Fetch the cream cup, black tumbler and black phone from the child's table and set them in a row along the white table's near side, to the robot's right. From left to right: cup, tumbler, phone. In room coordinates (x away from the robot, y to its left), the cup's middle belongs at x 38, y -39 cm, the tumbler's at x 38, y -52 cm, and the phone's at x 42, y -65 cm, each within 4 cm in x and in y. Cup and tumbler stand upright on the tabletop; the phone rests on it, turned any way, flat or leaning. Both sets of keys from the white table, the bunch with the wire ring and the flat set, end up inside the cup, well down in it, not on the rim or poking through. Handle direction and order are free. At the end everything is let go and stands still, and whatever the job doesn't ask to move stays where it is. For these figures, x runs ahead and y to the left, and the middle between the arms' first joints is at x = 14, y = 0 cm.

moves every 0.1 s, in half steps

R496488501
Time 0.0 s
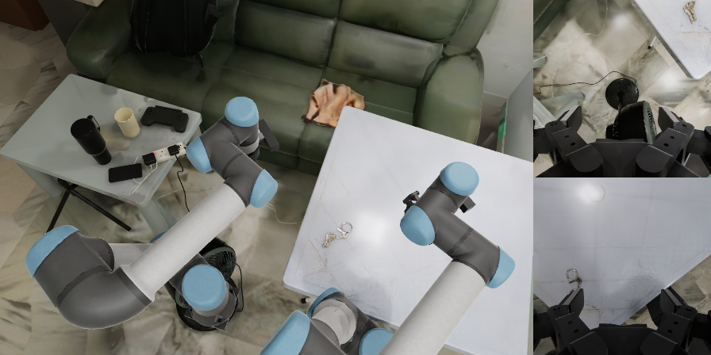C562 R603767352502600500547499411085 L485766395501600500546499411085

R486456504503496497500
R467406503506490494500
R441348501511482491500
R409292487515476488500
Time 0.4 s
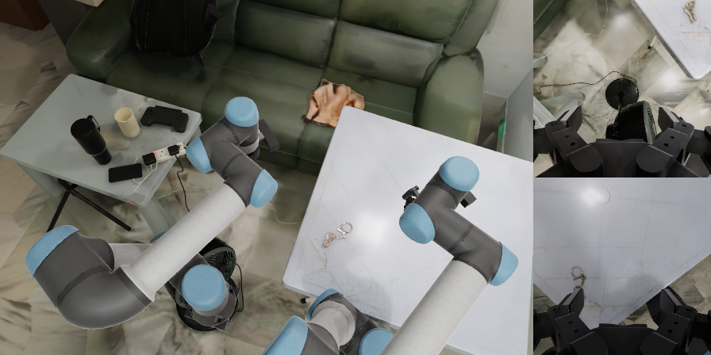C562 R600757353504600503550500413085 L485766395501600500546499411085

R375246463520470486500
R392292463517474489500
R369272433519472488500
R399336444514480490500
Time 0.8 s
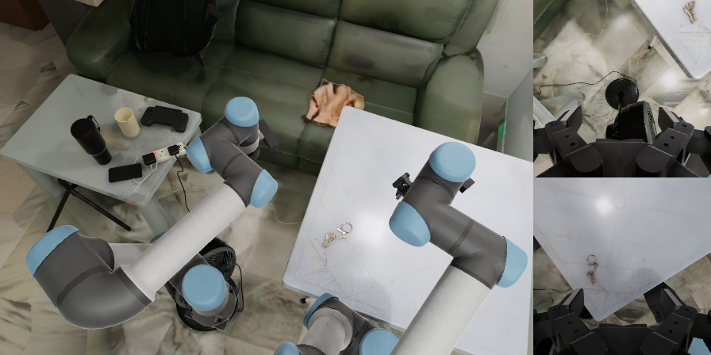C562 R587730349508599511559504419085 L485766395501600500546499411085

R375310410517476489500
R350292370519470488500
R377330385516476491500
R360322348518472489500
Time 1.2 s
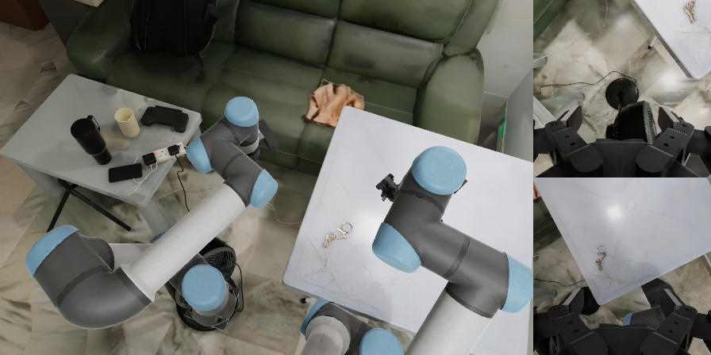C562 R571707337512597519567506426085 L485766395501600500546499411085

R398374380513480492500
R386370348517476493500
R383374324518476491500
R407404353515480494500
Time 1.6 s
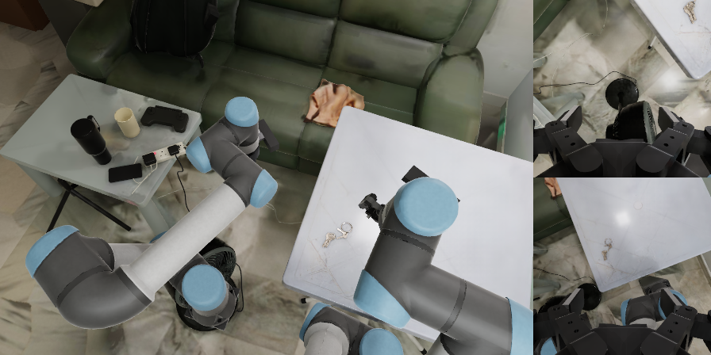C562 R558690320513595527574509434085 L485766395501600500546499411085

R408412343515480494500
R422430352513482494500
R438446375510486495500
R457464409508490496500
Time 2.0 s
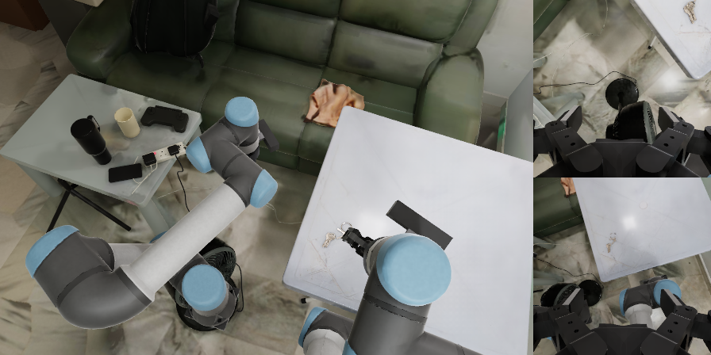C562 R548681303513593533579510440085 L485766395501600500546499411085

R475480443505494498500
R486492468
R493498483
R497500490
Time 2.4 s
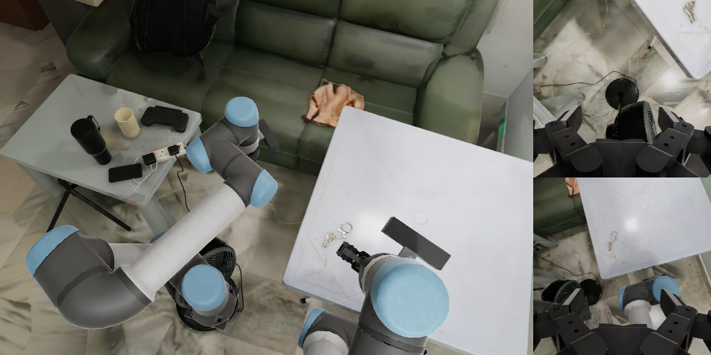C562 R546679298513593535580511442085 L485766395501600500546499411085

R498500495
R499500496
hold
hold
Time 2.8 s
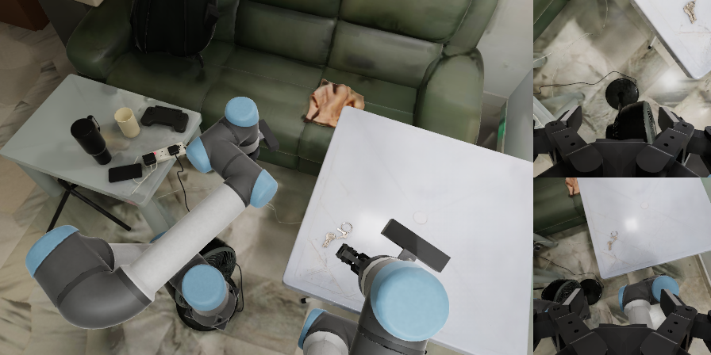C562 R546679297513593535581511442085 L485766395501600500546499411085

hold
L499502504500498500500
L495506520503492499500
L491512544506484496500
L481522572508472494500
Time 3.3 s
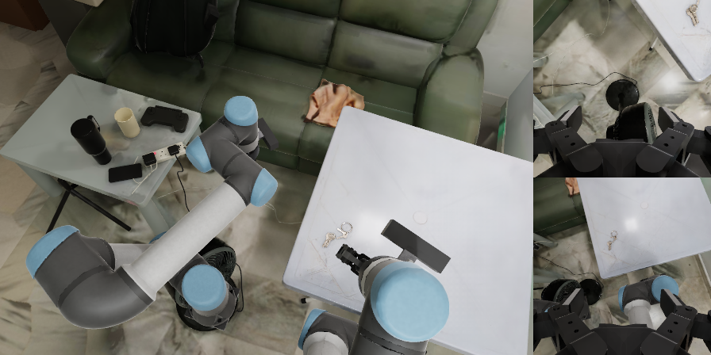C562 R546679297513593535581511442085 L485766397502600501548500412085

L467532601511462491500
L449544628514450490500
L423554653517440487500
L393564673522430486500
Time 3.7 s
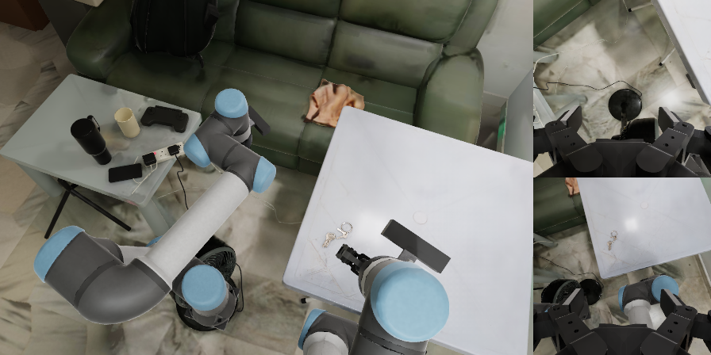C562 R546679297513593535581511442085 L480771412505600507564502423085

L360572684524422485500
L321582688528416486500
L349566642522434491500
L320570634524432491500
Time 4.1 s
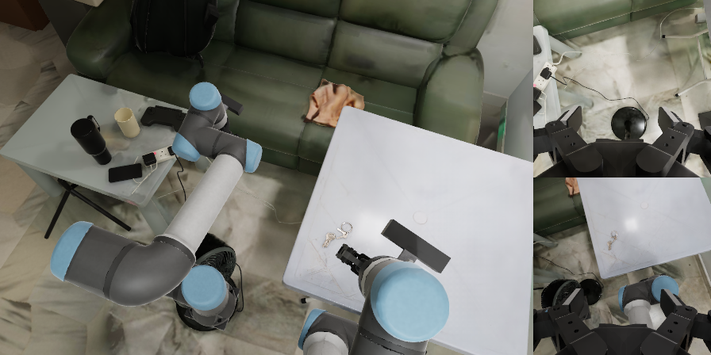C562 R546679297513593535581511442085 L463779433507598520585505447085

L288576623524428491500
L324562593520442492500
L286570586523434493500
L253578571525428494500
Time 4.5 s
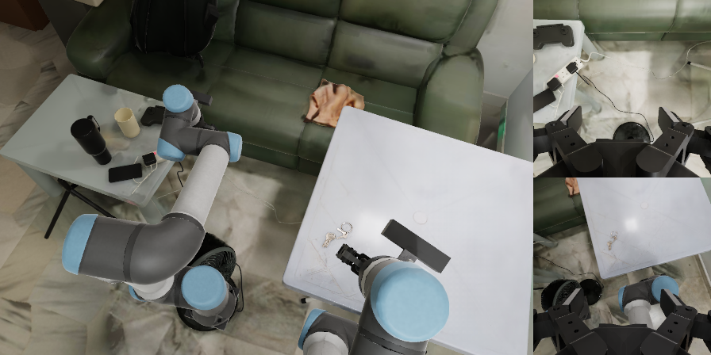C562 R546679297513593535581511442085 L440786447503595531596506473085

L298564551521442495500
L263572536525436496500
L240576516527432497500
L289562505520446498500
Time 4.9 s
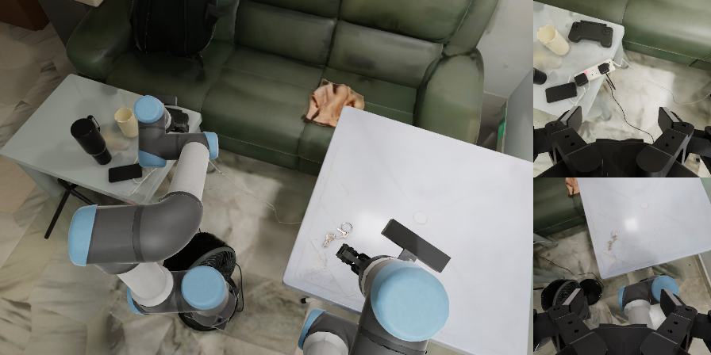C562 R546679297513593535581511442085 L412794452496591540600505500085

L266566484522440499500
L256570464523438500500
L307556465519450500500
L296558446519448500500
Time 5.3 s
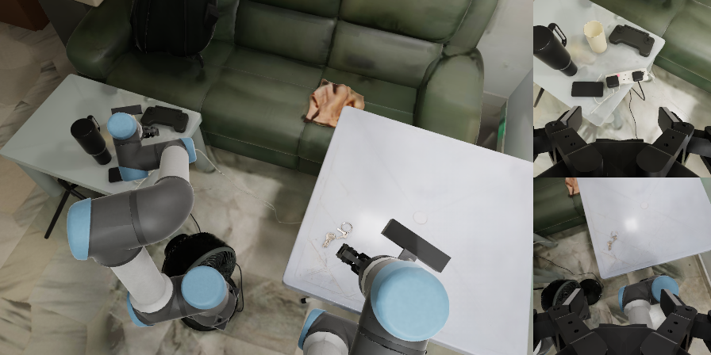C562 R546679297513593535581511442085 L385802450485587547597504524085

L299558432519448500500
L299558420518448502500
L313556416518452502500
L344548420516460503500
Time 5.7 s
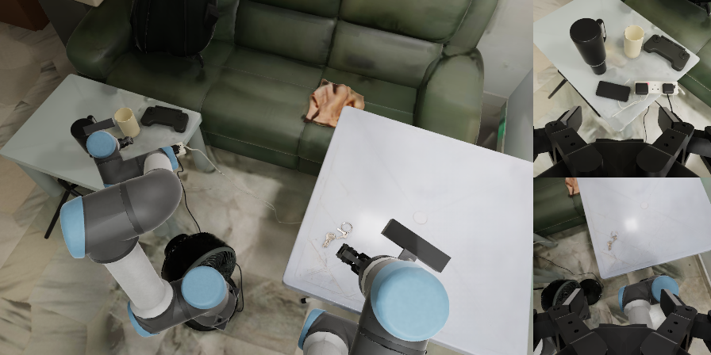C562 R546679297513593535581511442085 L362808442475583549590501544085

L385536435512470502500
L427526455508480501500
L457518470504488499500
L478512484502494501500
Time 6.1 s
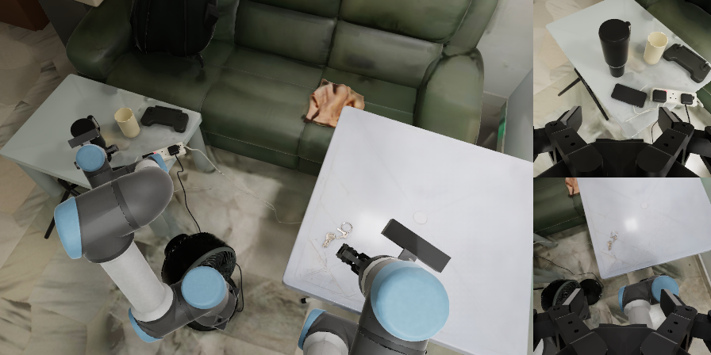C562 R546679297513593535581511442085 L351811437469581550585500552085

L489508490
L496506494
L498506495
L499506496
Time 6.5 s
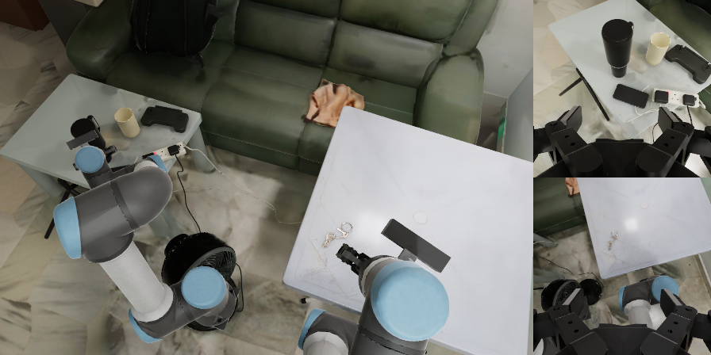C562 R546679297513593535581511442085 L350811436469581550585500553085

L499504496
hold
hold
hold
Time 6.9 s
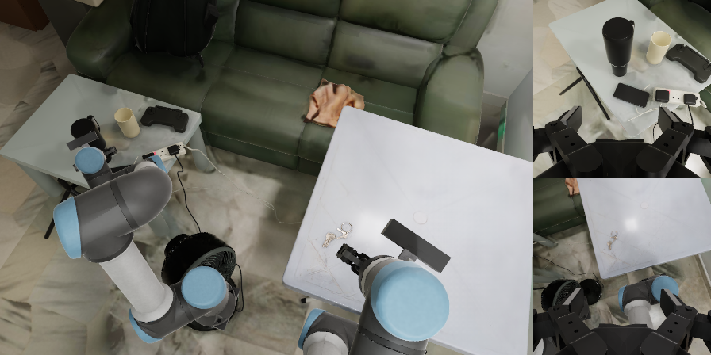C562 R546679297513593535581511442085 L350812435469581550585500553085

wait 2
L498502506499498497500
L495512515498494495500
L488528528496486492500
L480546546496476488500
L471568564495466483500
